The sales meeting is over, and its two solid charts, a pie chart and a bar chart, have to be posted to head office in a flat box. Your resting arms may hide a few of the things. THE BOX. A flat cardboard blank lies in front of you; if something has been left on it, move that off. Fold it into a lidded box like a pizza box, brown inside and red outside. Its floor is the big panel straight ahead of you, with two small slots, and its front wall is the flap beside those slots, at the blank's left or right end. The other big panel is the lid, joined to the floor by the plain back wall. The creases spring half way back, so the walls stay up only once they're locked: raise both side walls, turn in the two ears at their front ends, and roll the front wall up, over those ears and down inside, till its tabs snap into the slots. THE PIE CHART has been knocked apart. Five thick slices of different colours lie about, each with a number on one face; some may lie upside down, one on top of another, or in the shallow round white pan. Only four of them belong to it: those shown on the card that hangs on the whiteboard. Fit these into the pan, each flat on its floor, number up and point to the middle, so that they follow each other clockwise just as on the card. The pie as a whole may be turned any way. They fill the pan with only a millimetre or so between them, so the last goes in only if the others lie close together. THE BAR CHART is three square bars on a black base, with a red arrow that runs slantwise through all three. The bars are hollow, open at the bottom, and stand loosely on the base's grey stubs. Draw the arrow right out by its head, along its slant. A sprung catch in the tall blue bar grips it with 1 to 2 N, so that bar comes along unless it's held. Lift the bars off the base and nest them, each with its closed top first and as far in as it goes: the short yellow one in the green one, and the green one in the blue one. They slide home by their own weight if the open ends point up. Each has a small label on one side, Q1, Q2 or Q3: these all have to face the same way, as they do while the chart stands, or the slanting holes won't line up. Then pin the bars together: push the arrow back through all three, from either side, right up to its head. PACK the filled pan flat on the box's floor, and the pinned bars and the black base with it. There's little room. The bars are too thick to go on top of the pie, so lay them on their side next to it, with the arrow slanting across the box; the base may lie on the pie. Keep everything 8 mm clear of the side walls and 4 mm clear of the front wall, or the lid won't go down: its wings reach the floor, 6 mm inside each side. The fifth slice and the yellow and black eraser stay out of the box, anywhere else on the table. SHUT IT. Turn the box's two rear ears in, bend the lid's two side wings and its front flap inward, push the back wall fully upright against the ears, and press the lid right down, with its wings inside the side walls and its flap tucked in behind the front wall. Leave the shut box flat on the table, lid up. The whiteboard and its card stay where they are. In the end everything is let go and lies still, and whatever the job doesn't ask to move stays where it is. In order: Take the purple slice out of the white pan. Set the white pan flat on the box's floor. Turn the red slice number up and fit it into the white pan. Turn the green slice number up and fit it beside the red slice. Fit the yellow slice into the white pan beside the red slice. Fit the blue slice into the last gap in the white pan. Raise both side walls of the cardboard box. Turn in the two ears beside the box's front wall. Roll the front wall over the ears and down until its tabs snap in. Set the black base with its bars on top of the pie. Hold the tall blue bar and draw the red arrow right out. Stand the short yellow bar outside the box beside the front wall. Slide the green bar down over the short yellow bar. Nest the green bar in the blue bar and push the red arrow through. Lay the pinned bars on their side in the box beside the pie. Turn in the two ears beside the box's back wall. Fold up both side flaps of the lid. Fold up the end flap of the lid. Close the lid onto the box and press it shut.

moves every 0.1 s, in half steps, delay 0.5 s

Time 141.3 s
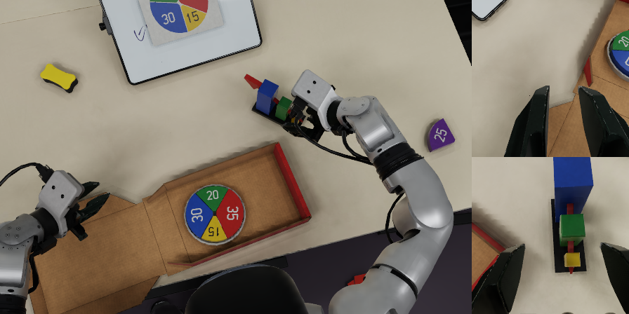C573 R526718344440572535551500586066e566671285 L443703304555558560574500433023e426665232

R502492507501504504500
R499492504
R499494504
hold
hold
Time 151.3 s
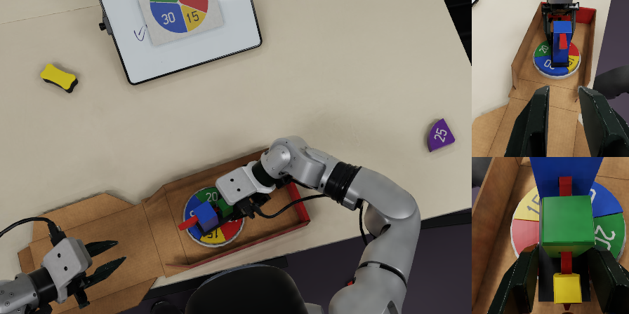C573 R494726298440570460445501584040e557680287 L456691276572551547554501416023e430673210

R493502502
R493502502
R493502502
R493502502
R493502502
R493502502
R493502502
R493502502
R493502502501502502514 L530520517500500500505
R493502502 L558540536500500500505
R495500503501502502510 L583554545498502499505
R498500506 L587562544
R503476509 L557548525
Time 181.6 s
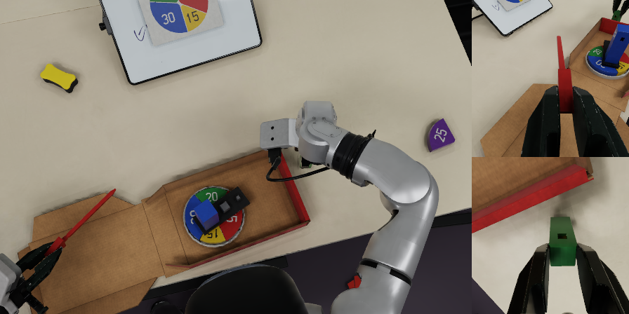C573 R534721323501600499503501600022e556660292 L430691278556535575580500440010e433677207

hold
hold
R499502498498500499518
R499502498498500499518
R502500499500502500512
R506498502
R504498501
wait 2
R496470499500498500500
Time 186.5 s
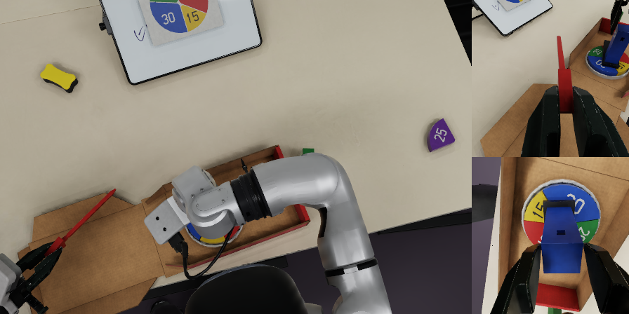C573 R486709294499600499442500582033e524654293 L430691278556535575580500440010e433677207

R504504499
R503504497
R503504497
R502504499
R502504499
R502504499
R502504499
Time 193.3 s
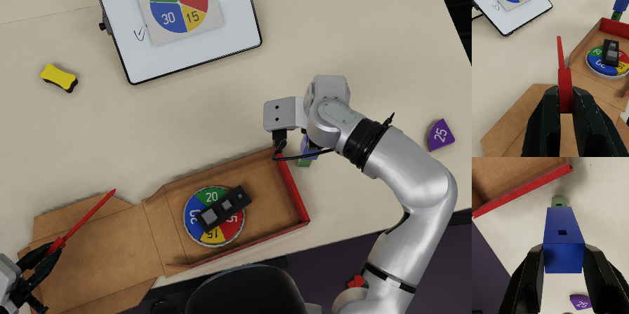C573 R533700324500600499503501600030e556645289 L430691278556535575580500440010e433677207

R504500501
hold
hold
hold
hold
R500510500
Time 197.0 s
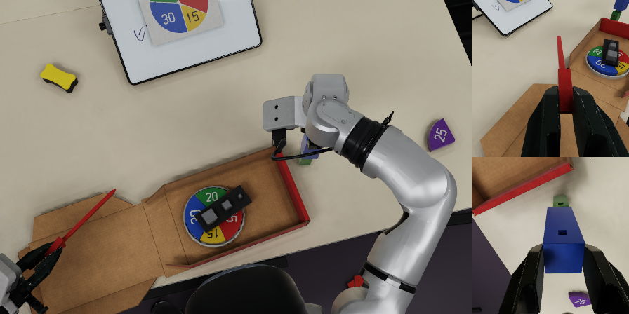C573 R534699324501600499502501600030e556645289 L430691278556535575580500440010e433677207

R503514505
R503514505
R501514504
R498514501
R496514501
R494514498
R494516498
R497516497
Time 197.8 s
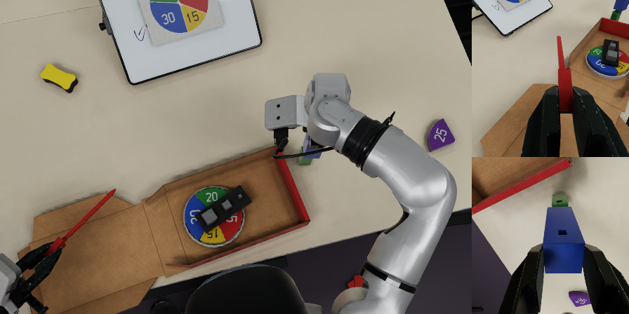C573 R535700325502600499503501600030e556645289 L430691278556535575580500440010e433677207

R499516498
R501516496
R501516496
R504516495
R504516495
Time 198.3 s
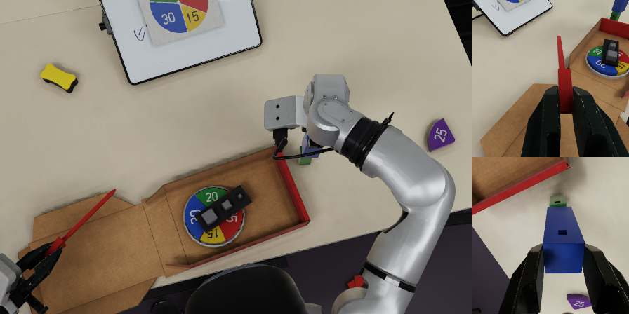C573 R534702325501600500503500600030e556646289 L430691278556535575580500440010e433677207

R504516495
R504516495
R504516495
R504516495
R504516495
R504516495
R504516495
R504516495
R504506495
R504496495
R504486493
R501476496
R500482500
R502492501
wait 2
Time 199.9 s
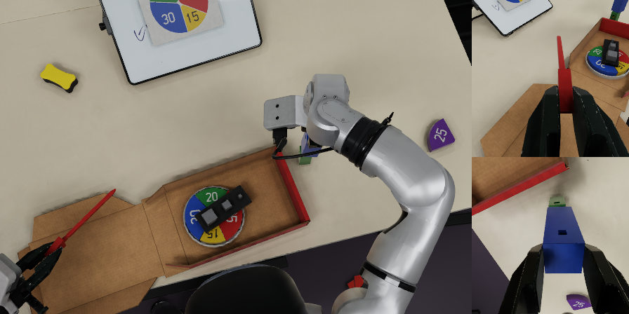C573 R534701325501600500503500600030e556646289 L430691278556535575580500440010e433677207

hold
R499508502
R499514504
R499514502
R496514501
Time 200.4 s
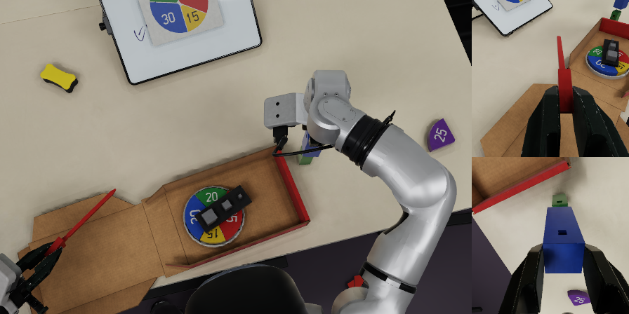C573 R534699325501600499503501600030e555645289 L430691278556535575580500440010e433677207

R494516498
R494514498
R493514496
R493516496
R495516496
R497516497
R499516496
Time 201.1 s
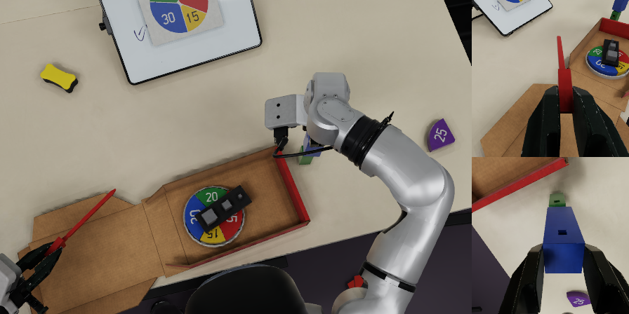C573 R535701326502600500503500600030e555646290 L430691278556535575580500440010e433677207

R501516496
R499516496
R499516496
R499516496
R499516496
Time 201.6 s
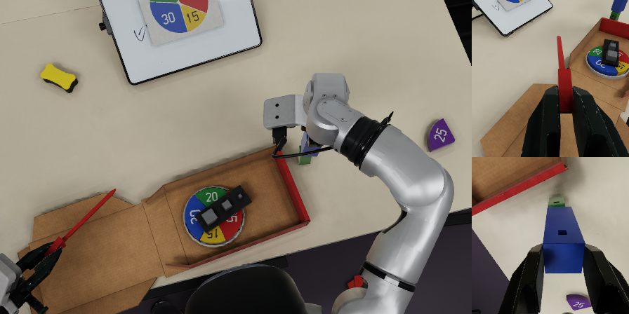C573 R534702326501600500503500600030e555646290 L430691278556535575580500440010e433677207

R501516496
R501516496
R499516496
R499516496
R499516496
R501516496
R501506496
R499496496
R500486494
R499476496
R499482498
R502494501
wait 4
R498508499500496500490
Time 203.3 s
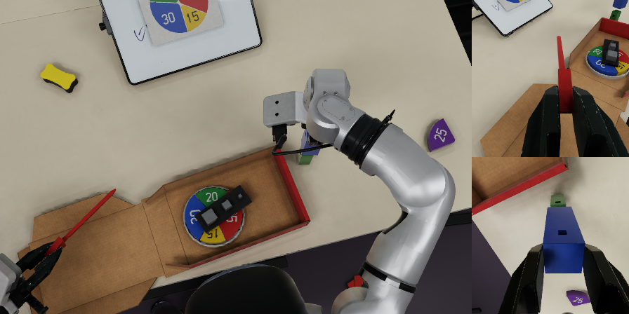C573 R534699325501600500503500600030e555645289 L430691278556535575580500440010e433677207

R498514499500490500490
R496516499500490500490
R496516499500492500490
R496514499
R496514499
R494514498
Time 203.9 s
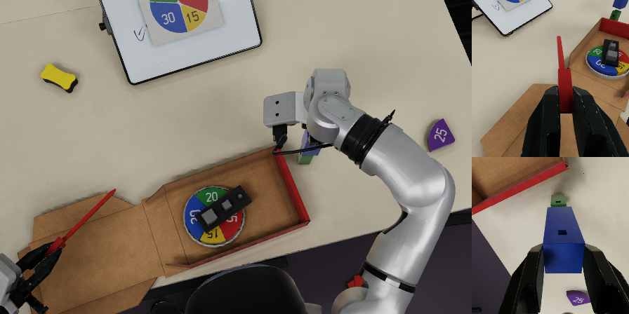C573 R534699325501600499502501600030e555645289 L430691278556535575580500440010e433677207

R494518498
R497516497
R499516498
R501516496
R502516494
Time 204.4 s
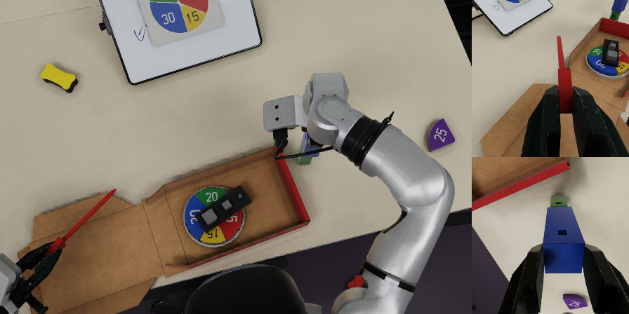C573 R534702325501600500499500600030e555646290 L430691278556535575580500440010e433677207

R502516494
R502516494
R502516494
R502516494
R502516494
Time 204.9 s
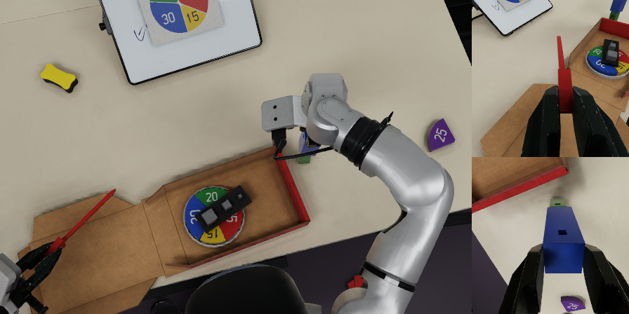C573 R533702326500600501498499600030e555646290 L430691278556535575580500440010e433677207

R502516494
R502516494
R502516494
R502516494
R502512494
R502508494
R501504496
R501500496
R501496496
R499492498
R498494499
R498496501
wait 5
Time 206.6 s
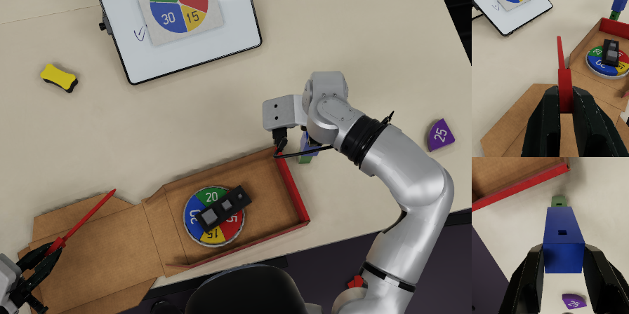C573 R534701326501600499498501600030e555646290 L430691278556535575580500440010e433677207

hold
hold
R498502499
R496502501500498500490
R498502501
R498502499
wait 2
R501504498
R501508498
R501510498
R498508499
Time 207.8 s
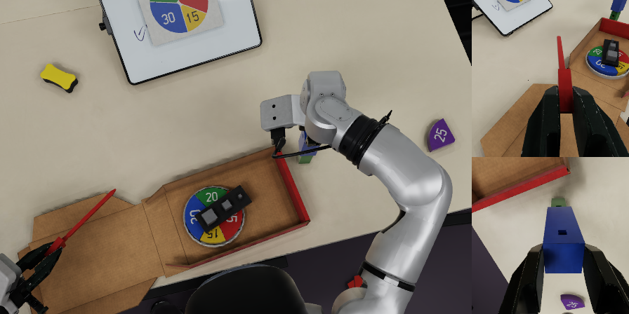C573 R533701326501600499497501600030e555646290 L430691278556535575580500440010e433677207

R498506499
R498508499
R496508499
R496508499
R497506497
R497504497
R497502497
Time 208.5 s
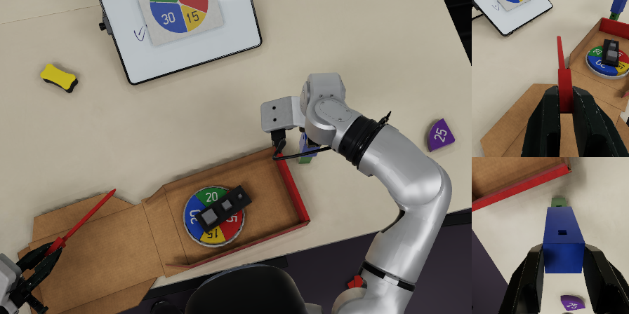C573 R533703326502600499497501600030e555646290 L430691278556535575580500440010e433677207

R497502497
R497502497
R497502497
hold
hold
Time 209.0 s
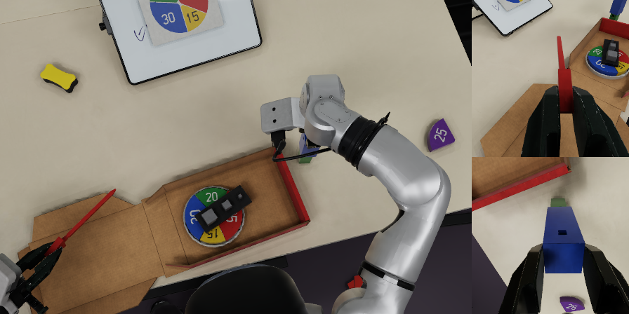C573 R533704326502600500497500600030e555647290 L430691278556535575580500440010e433677207

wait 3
R500520500
R500540500
R500550500
R496548501
R495538503
R497530503
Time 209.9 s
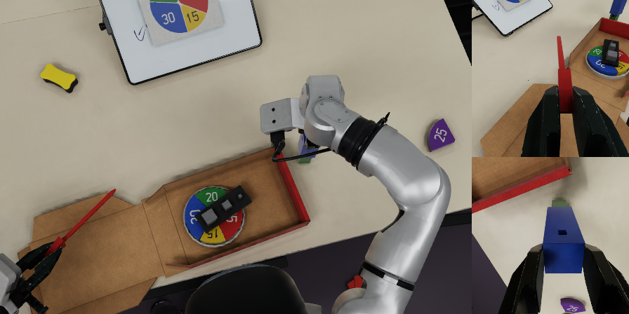C573 R533704326501600499497501600030e555648290 L430691278556535575580500440010e433677207

R506514502508500517490
R516502496516500532490
R516494488519498541490
R506494485520492544490
R501494488520492546490 Le497488497
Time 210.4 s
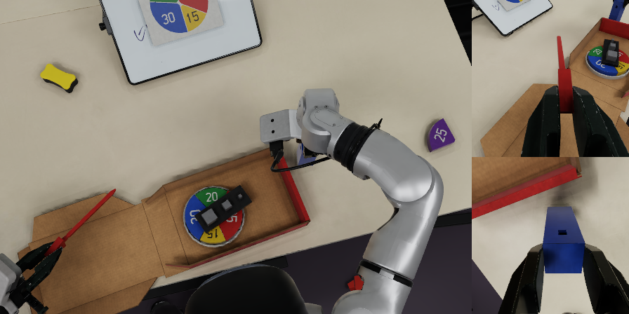C573 R533714325502600499497501600030e556652291 L430691278556535575580500440010e433677207

R501496488519492547490 Le497488497
R503498488519494547490
R501500488519492547490
R501504488517494547490
R507506490517496547490
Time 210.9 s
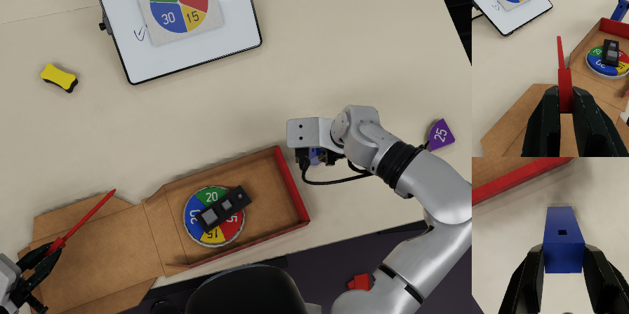C573 R540716324479597511501489599030e569653283 L430691278556535575580501440010e433677207

R515508490517498547490
R518508489518498545490
R519510491518500545490
R519512491518500545490
R523512494518502545490
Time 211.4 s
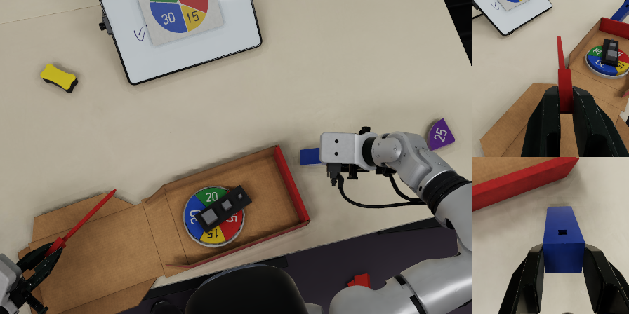C573 R542716321448582523505476597030e578654272 L430691278556535575580500440010e432676207

R526512495517502542490
R518494497509502540490
R508476500503502538490
R497456503496502541490
R488448507493502544490
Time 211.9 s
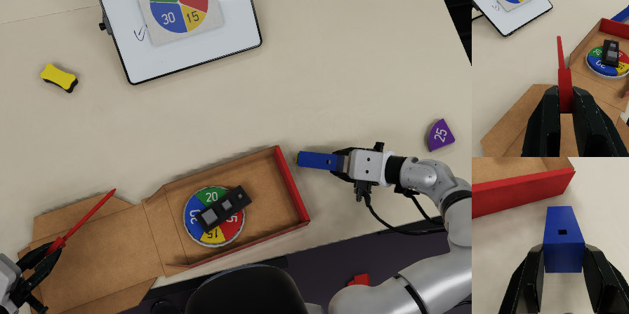C573 R545719319422555531514468594030e578662272 L430691278556534575580501440010e432675207

R482450503488500542490
R478454498483498543490e505516485
R478456496483496545490e505516483 Le498490499
R476454497485494544490 Le498488499
R473448500487494544490 L503498503499500498491
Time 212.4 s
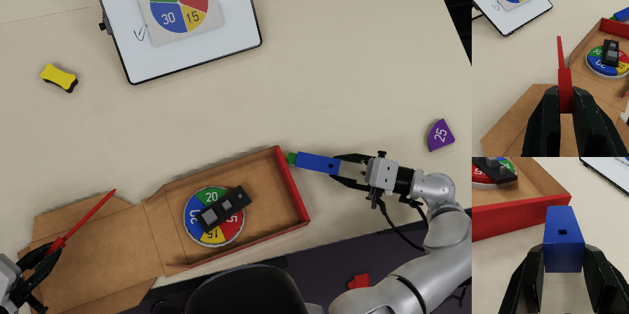C573 R544717318408527530523473594030e576677272 L430691278556535575580501440010e432675207

R476452497484496545490 L507496504500502494491
R476454495483496545490 L519492508495506488491
R476456495483496545490e501518484 L530486513495508482491
R474454495481496544490e503516482 L547482518491514472491
R471452493481492542490 L558480523491516466491
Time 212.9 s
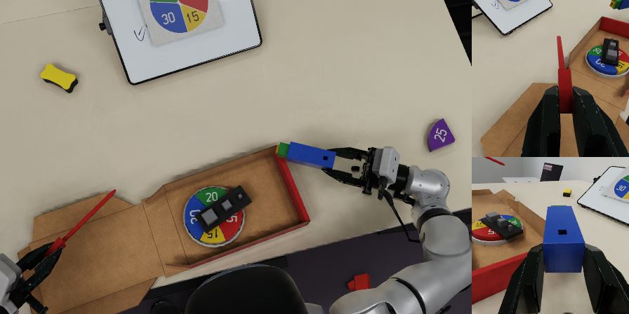C573 R538707318404499526526492596030e576680270 L430691278556535575580500440010e432674207

R466444494480488538490 L564478525488520463491
R466444494475486536490 L566478524485520460491
R464442494470484531490 L567478522485520460491
R462438493467482528490e510492488 L567480522483520459491
R461436492467478528490e509494490 L566480524485520460491
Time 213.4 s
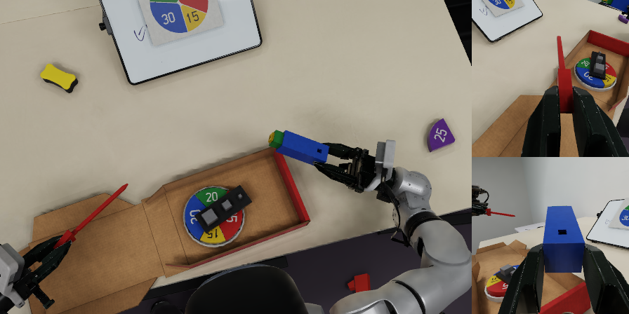C573 R532698317408471526523513596030e576682268 L436689281564529571576489436010e431674209

R457434489467476526490 L568480524483520458491
R453434488469474526490 L566482524483520458491
R455434489467476528490 L564480523483520459491
R461436492469478526490 L560482522485518464491
R467442490472480523490 L553484520488514471491
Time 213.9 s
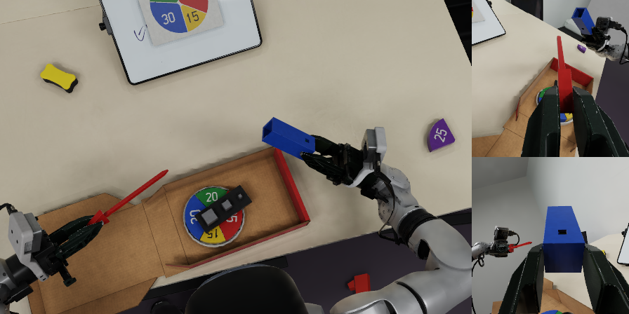C573 R525686317415454526508538592030e577681267 L450683288580513558559464427010e429675218

R474448490480484519490 L544488515490512476491
R486466492488490511490 L536490513494508486491
R494480492496494505490 L532492512498504493491
R500490494e490520491 L526492510
R500492492e486526490 L525492507
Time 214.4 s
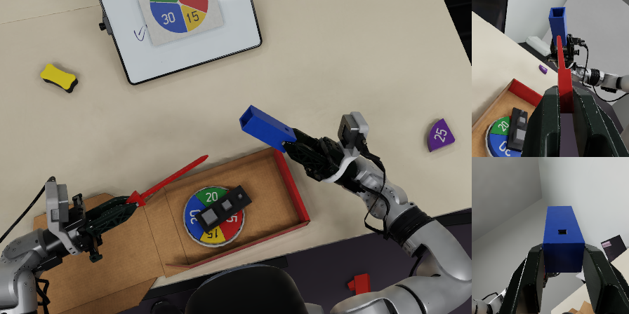C573 R515674316420445526486559580030e576684266 L465678293589493545534443425010e429680228

R498496491 L521492506
R498498493 L522492504
R497498495 L522492504501504498491
Re483524493 L522492504
Re483524493 L516492503
